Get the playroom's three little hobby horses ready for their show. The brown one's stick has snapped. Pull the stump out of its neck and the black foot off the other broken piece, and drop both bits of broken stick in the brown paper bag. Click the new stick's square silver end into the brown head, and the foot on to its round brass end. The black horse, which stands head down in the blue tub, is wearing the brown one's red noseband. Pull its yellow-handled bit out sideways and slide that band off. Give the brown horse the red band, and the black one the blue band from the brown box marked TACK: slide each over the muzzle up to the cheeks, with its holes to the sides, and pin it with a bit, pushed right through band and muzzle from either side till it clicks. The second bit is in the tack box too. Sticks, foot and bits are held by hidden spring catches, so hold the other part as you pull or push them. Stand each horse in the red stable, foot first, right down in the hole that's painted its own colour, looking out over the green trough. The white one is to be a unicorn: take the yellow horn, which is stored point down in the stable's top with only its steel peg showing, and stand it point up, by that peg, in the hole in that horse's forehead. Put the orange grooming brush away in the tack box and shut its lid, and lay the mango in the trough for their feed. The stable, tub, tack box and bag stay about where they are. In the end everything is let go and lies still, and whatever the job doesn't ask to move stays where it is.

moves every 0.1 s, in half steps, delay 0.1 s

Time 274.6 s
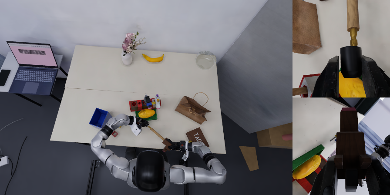C569 R538758272408538509464429439026e587706238 L505751304582557498450570448022e437723272

L513506483
L516506481
R497498502 L518504477
R497496502 L500500500500500500490
R496496505 L500500500
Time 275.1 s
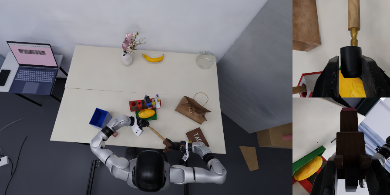C569 R538759272408539509464428440026e587706238 L505752304581559501451569447022e436723272

R496496505
R496496505
R497496502 L502502496
R497498502 L504502495
L504500495
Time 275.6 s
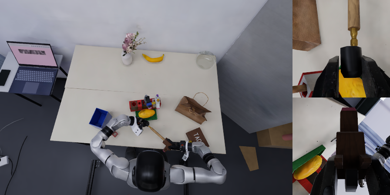C569 R538759273408539509464429440026e587706238 L505752304581559501451569447022e436723272

L504500495
L504500495
L504500495
L499500498
L494500502
L494500505
L492502503
R505504496 L487504509
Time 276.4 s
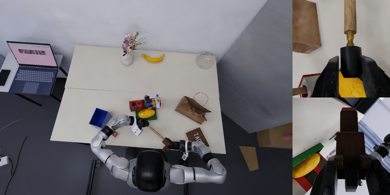C569 R537758273408538510465430438026e587707238 L505752304582557498450570448022e436723272

R504504495 L489504508
R505504496 L489504508500494503490
R503504498 L492504506500494503490
R503502498 L492504506
R503502498 L494502505
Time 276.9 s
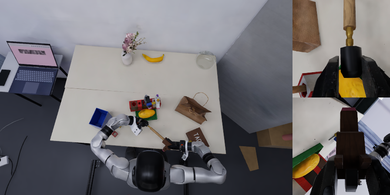C569 R537758273408537509465430438026e587707238 L504752304582558499450569448022e436723272

L494502505
L495502504
L497502502
hold
hold
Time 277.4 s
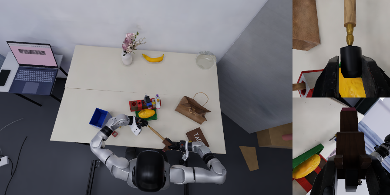C569 R538758273408538509465429439026e587706238 L503752304581558500451569447022e436723272

L500500500
hold
L502500499
L503500498
L505500496
L504500495
L504502495
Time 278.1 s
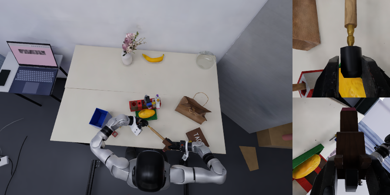C569 R538758273408538509465429439026e587706238 L504752304581558500451569447022e436723272

L503502498
L503502498
L505500496
L508500494
L509502491
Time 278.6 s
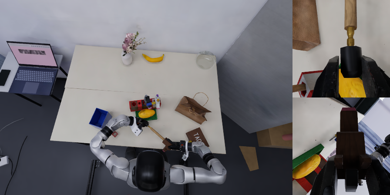C569 R538758273408538509465429439026e587706238 L505752304581558501451569447022e436723272

L510502490
L513504488
L510504490
L510504490
L512504489
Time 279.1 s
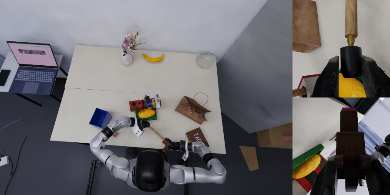C569 R538758273408538509465429439026e587706238 L506752302581558501451570447022e436723271

L513504488
L515504487
L515504484
L517504483
L514504485
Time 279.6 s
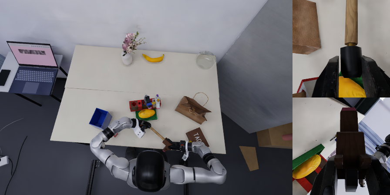C569 R538758273408538509464429439026e587706238 L509752301581559502451569447022e436723271

L512502489
L507502493
L507502493
L507502493
L507502493
L505500494
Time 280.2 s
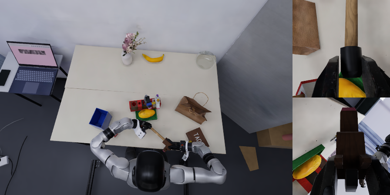C569 R538758273408539509464429439026e587706238 L509753300581559502451569447022e436724272

L505498494
L505498494
L502498496499504498514
L499498498500504497514
L497498500499502498512
L488500511
L488494504
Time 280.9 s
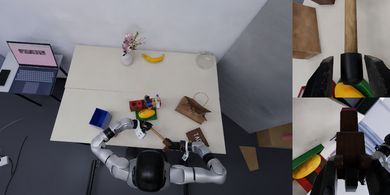C569 R538758273408538509464429439026e587706238 L510752299582558499450570448034e436723271

L484488499
L469480485500496507500
L456476473499496513500
L424490476496494528500
L404506481491492539500
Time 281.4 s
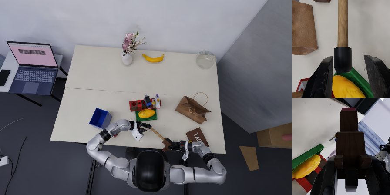C569 R538758273408538509464429439026e587706238 L502749296577564501446565447034e432718267

L383526491488488548500
L374536493484488553500
L367542498483484555500
L362546501481480556500
L358548502480478557500
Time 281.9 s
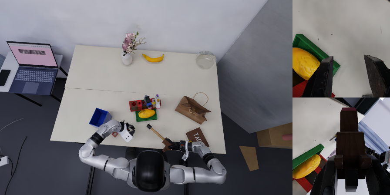C569 R538758273408538509464429439026e587706238 L476756293547588498431535437034e428709260

L354548503478478558500
L366540503480478551500
L382534501483480545500
L418524500487484529500
L443516500492488520500
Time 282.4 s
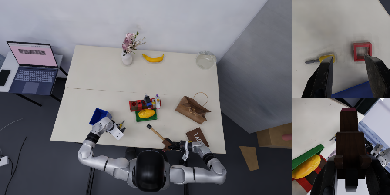C569 R538758273408538509464429439026e587706238 L453764294517598489432504427034e427708259

L466508500495492511500
L477502499497494507500
L483500500499496506500
L486500501499496506500
L486500501499496506500
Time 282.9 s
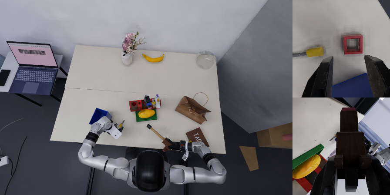C569 R538758273408538509464429439026e587706238 L450765294514598488433501426034e427709259

L486500501498496504500
L488500501
L493500500
hold
hold
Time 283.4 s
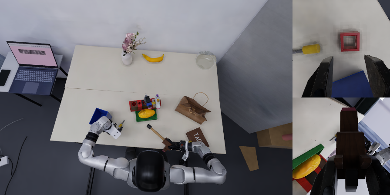C569 R538758273408538509464429439026e587706238 L449765294513598487434499425034e427709259

L498520497500496500513
L495540494502494499513
L497560492500494500508
L504568492
L506560495
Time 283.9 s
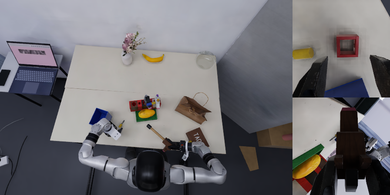C569 R538758273408538509464429439026e587706238 L449774292514598487436499423047e427711259

L502548496
L500532497
L502522496
L500512497
L502506499
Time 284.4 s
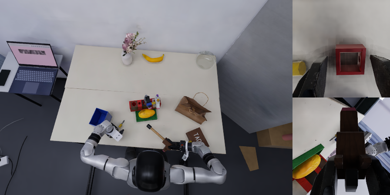C569 R538758273408538509464429439026e587706238 L449780292513598488436499423047e428715260

L502504499
L503504498
L503504498
L502502496
L500502497
hold
L500500500500500500460
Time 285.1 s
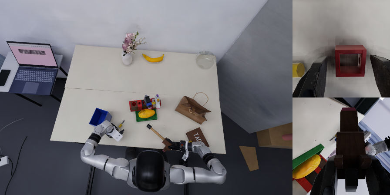C569 R538758273408538509464429439026e587706238 L449781291513598488437499423047e428715260

L500500500502500499460
L500500500500500500466
L500500500500498500470
L500500500500500500470
L502500499500500500470
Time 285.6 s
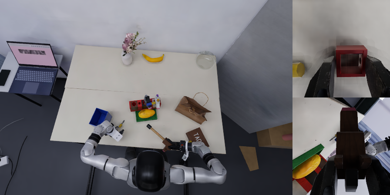C569 R538758273408538509464429439026e587706238 L449781291513598488437499423031e428715260

hold
hold
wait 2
R492498506496502505490 L500492500
R484494509493504510490 L500482500
R458484523479508525490 L510452500507504490490
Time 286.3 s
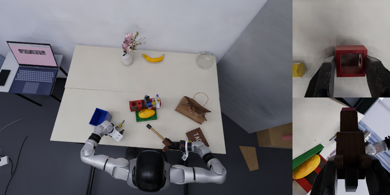C569 R536757273407535509466427440026e587710239 L448780291513598487437498423031e427713258

R437478536468512538490 L522424504516508481490
R411468547454516553490 L545398504535522463490
R403464553446518559490 L568388502546532447490
R394460555441520565490 L582382500555540436490
R394460558441520565490 L592380497557544429490
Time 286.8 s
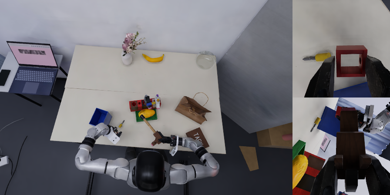C569 R517751284401500515495406467026e583726246 L456761292537593508430533436031e427702251

R395460559441520565490 L590380494559546428490
R395460564444518566490 L583380489560546429490
R412466556452516557490 L566396489553540440490
R428472547461514545490 L551416488542532452490
R455482530474510529490 L531446492526520468490
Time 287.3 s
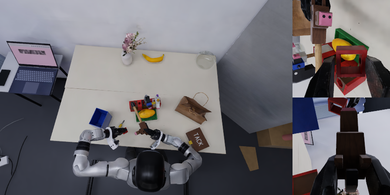C569 R495743297413466535537407502026e571743254 L473736291580556521447583483031e428694246

R470484517484506519490 L519466496515510479490
R486490505493502507490 L509484499507504490490
R490492497 L501492502504502495490
R494494495 L500496503
R494492492 L498496504
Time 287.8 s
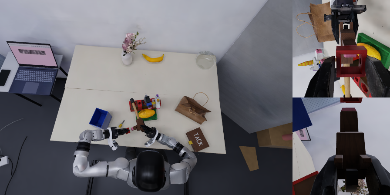C569 R492743300417463541543410507026e566747254 L476733290586547520453588491031e428694246

R494492492 L498496504
R494492492 L498496504
R493492493 L500496503
R494492495
R498496497
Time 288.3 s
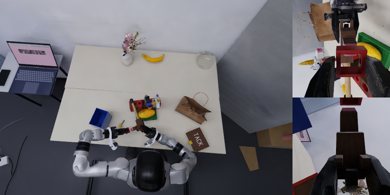C569 R492742299416463540543410507026e566747254 L476732290586547520454588492031e428694246

hold
hold
hold
L503504500498502497490
L506510501496506495490
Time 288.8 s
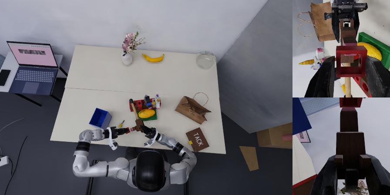C569 R492742299416463540544410507026e566747254 L476732290586546520454589491031e428695246

L506512501496506495490
L507512503
L508510504
L511510505
L511506502
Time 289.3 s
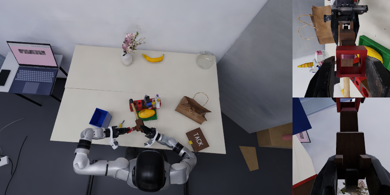C569 R492742299416463540544410507026e566747254 L477734291587545518456589491031e427697248

L510506500
L511506502
L515508504
L517508503
L517508503
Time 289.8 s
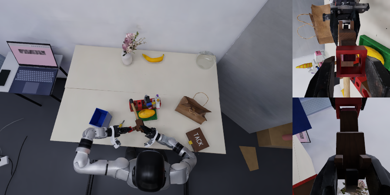C569 R492742299416463540544410507026e566747254 L480736292588545518456589491031e427698249

L517508503
L517508503
L516506505
L516506505
L515506504
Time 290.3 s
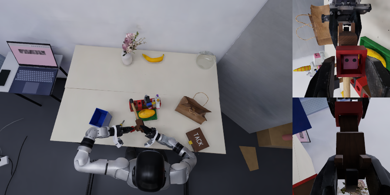C569 R492742299416463540544410507026e566747254 L483737293588545517456589490031e427700251

L515506504
L516506505
L516506505
L516506505
L516506505
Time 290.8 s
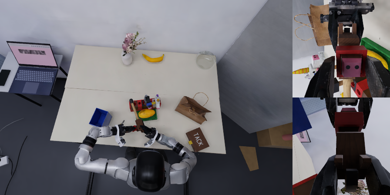C569 R492742299416463540543410507026e566747254 L486739294588545517456589490031e427702253

L516506505
L511504502
L507500500
L506500498
L500500500
